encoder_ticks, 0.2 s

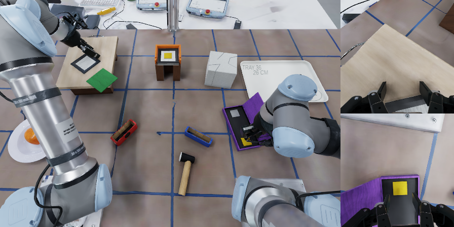R joints 75 -113 150 -127 -90 -205, 277 -310 69, 0 0 -100, -19 98 0, 44. L joints -68 -137 -57 -246 -65 249, 683 387 121, 30 -35 -89, -75 -66 1, 62. Camera 4 -2 725, 49 2 -87, 2 -100 -1
2904,762,3750,600,1027,-288,44,1278,487,1404,-756,1314,4879,62

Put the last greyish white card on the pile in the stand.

2904,762,3750,600,1027,-288,44,1299,506,1369,-749,1318,4903,62
